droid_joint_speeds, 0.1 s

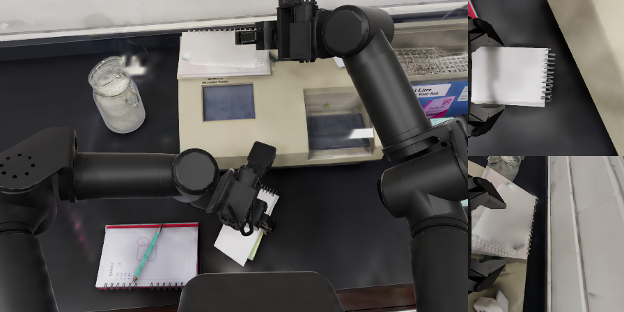R joints -84 -9 41 -51 -85 62 -30, 709 -14 249, 67 39 -64, 31 -92 -23, 83. L joints -92 29 -105 -109 150 27 67, 379 5 19, 19 -8 -98, -39 -92 0, 86. Camera 5 7 859, 54 3 -84, 2 -100 -3

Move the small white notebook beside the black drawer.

[0.00, 0.00, 0.00, 0.00, 0.00, 0.00, 0.00, 0.24, -0.14, -0.22, -0.06, 0.31, -0.21, 0.65, -0.42, 0.34]
